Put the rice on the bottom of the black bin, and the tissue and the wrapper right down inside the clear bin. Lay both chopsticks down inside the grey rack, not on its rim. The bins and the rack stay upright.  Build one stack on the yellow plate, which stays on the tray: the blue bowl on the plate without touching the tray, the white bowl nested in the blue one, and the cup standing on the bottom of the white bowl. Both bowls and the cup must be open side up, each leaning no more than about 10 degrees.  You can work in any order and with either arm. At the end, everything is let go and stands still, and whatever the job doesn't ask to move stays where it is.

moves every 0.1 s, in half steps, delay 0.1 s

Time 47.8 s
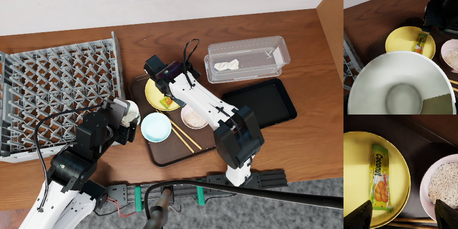C573 R505701332519595524574502433062 L462671304535561571590501456074

R500514498499496490500 L510480497504508498490
R500514498501496490500 L508486497502506498490
R500512498501496492500 L507490495502506500490
R500512496501496492500 L507492495502506500490
R498512496501496492500 L507492495502506500490
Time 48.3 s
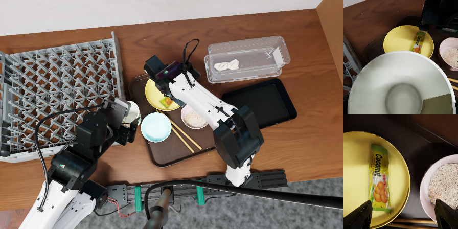C573 R505701332520595523574501433062 L462671304535561571589501455074

R498510498501496492500 L507492495502506500490
R498508498501496492500 L507492495502506500490
R498508498501496492500 L507492495502506498490
R498508498501496492500 L506492497
R498508498501496492500 L504492496
R498508498501496492500 L504492496
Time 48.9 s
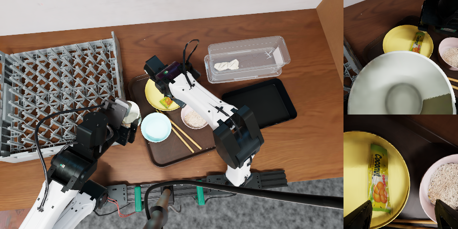C573 R505701332520595524574501433062 L462671304536561570589501454074

R500510498501498492500 L504492496
R502508500501498494500 L504490496
R502504500 L502492496
L502492496
L504492496
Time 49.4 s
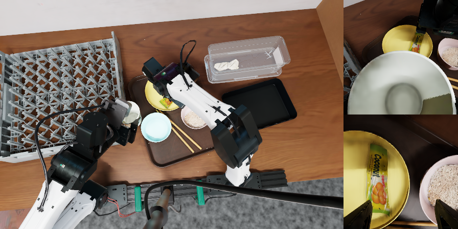C573 R505702332522594524575499434062 L462671304536561570588501453074

L504492496
L502492496
L502492498
L502492496
L504492496
L502492496
L502492496
L502492496
R482514520502502502500 L502492496
R466530539504504504500 L504492496
R464526541504504504500 L502492498
R462526543505506507500 L502494498
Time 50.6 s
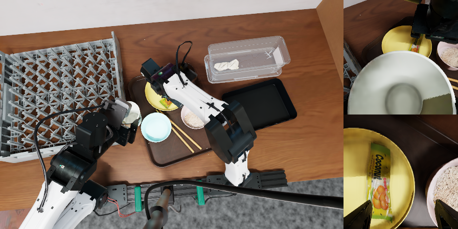C573 R503709334524594522575496434062 L463671304537561570588501453074

R460530546507508509500 L502494500
R460536544507508507500 L502494500
R475540526504506504500 L502494500
R486532517504504502500 L502494500
R493524509 L502494500
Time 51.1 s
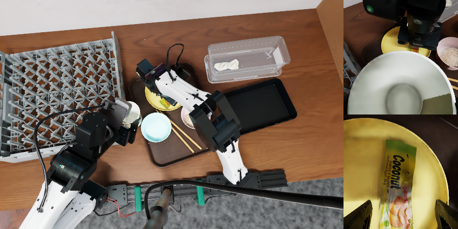C573 R498718340523594524573499432062 L463671304537561570588501453074

R500526502500504500500 L500494500
R502526496 L502494500
R502524498 L500494500
R500518500 L500494500
R500518500 L500494500
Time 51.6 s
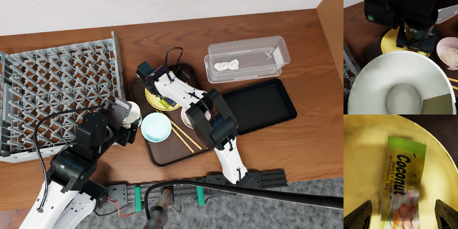C573 R498723340524594523573498432062 L463671304538561570588500452074

R500518500 L500494500
R500520498 L500494500
R500514498 L500494500
R500508500 L500494500
R500508498 L500494500
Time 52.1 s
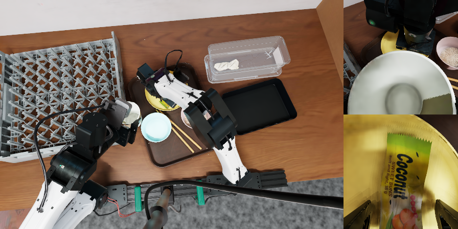C573 R497725340524594524573499432062 L463671304538561570588500452074

R500508498 L500494500
R500508498 L500496502
R500508498 L500496502
R500508498 L500496502
R500508498 L500496502
R500508498 L500496502
R502508498 L500496502
R502508498 L500496502
R502508496 L500496502
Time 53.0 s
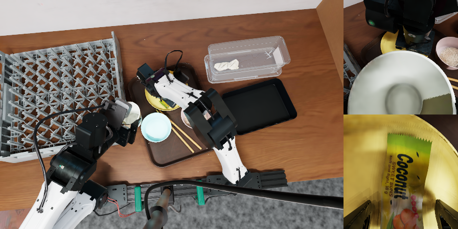C573 R497725341524594524572500431062 L463671303538561570588500452074

R502508496 L500496502
R502508496 L500496502
R502512496496500500495 L500496502
R502516496496500500495 L500496502
R502514496496500500493 L500496502
R505514494494500497493 L500496502
R507514493494500497493 L500496500
R505514492494500497493 L502496500
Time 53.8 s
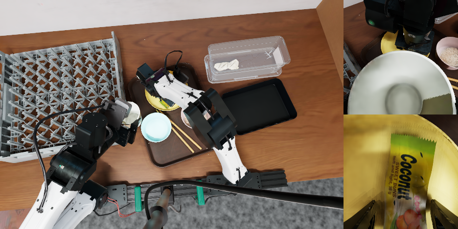C573 R497725341523594526572501431051 L463671303538561570588500452074

R505514492494500497493 L502496500
R505514490494500499493 L502496500
R505514490492500499493 L502496500
R505514490492500499493 L502496500
R505514490492500499493 L500496500
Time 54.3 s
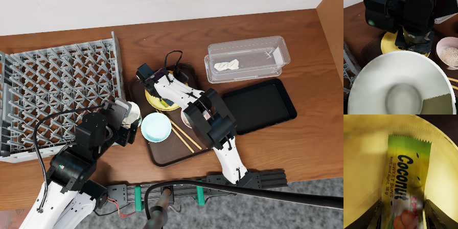C573 R497725342523594526572501431041 L463671303538561570588500452074

R505514490492500499495
R505514490492500499495
R505514490492500499506
R503514492494500499500
R503514492494500499500
R503514492494500499500
R503514492494500499500
R503514492494500499500
R503514492494500499500
R503514492494500499500
R503514492494500499500
R503514492494500499500
R503514492494500499500
R503514492494500499500
R503514492494500499500
R496468502500500504500
R489422511507500511500
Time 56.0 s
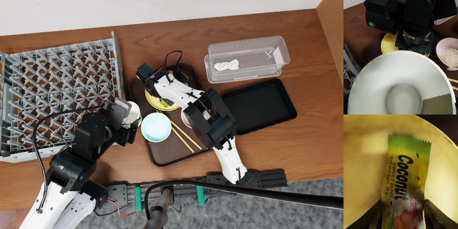C573 R497725341524594526572501431040 L463670304538560570588500452074

R485384515511500513500
R477346528520500518500
R472354538526500521500
R493342535526502521500
R520342524521506514500
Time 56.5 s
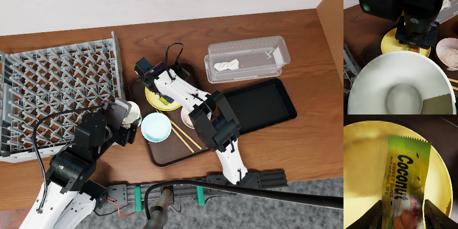C573 R497713340523594524572500431040 L463670304538560570588500452074

R542354528519510514500
R556368541522514518500
R566388542521514516500
R568398543519512514500
R566402544519512514500
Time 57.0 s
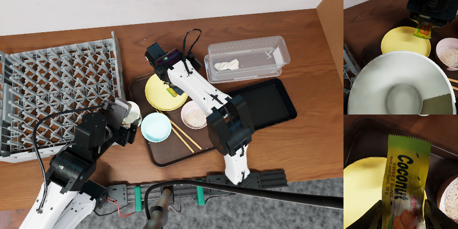C573 R509700344523594524565503424040 L463670304538560570588500452074

R568400549521512516500
R550404543521508516500
R552412543521508514500
R558422546519508514500
R572426551517512512500
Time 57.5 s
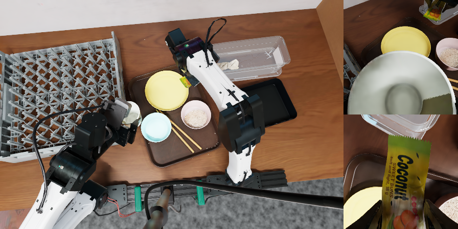C573 R522696350522595523557506418040 L463670304538560570588500452074

R554428541517508510500
R552432541517508510500
R560440542515508509500
R574440549515512509500
R561448540513510507500
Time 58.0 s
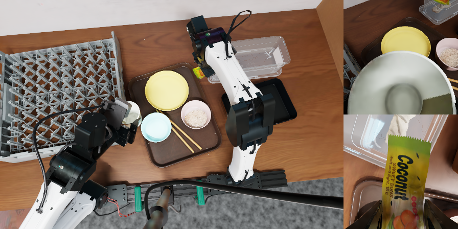C573 R536691357520595524548512413040 L463670304538560570588500452074

R559454538511508507500
R563454540513508509500
R574450547515512509500
R563452540515510507500
R561454540516508505500
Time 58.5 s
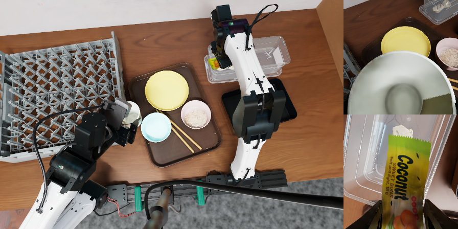C573 R549691364518596523538515409040 L463670304538560570588500452074

R564458542515510507500
R576458547515512507500
R563458538514510505500
R561460536514508505500
R565460540516510505500
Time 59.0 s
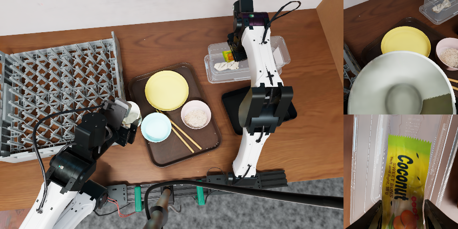C573 R561692370517596523529517406040 L463670304538560570588500452074

R578462545517512508500
R565462534516510505500
R561474532512510505500
R561482536510508505500
R563490540510510505500
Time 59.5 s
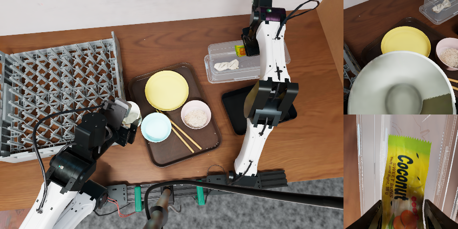C573 R574694376514596523519520404040 L463670304538560570588500452074

R558512529504508504500
R544522524502506504500
R526512519502502504500
R515516513502500502500
R513514509502500502500
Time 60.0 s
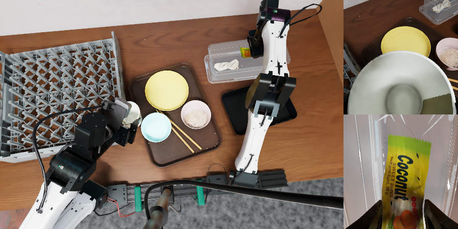C573 R581707379511598514513513402040 L463670304538560570588500452074

R511514507502500500500
R512516501498500502500
R512516501
R512506503502500500500
R512496505502500500500
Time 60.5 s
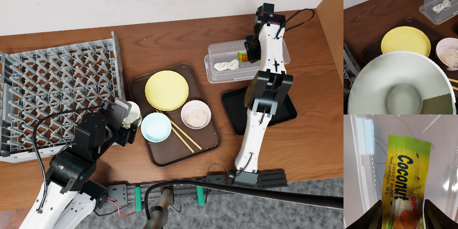C573 R581716378510599510513508401040 L463670304538560570588500452074

R514494505
R513492507
R513482507506500499500
R513480507506500499500
R513480509506500499500
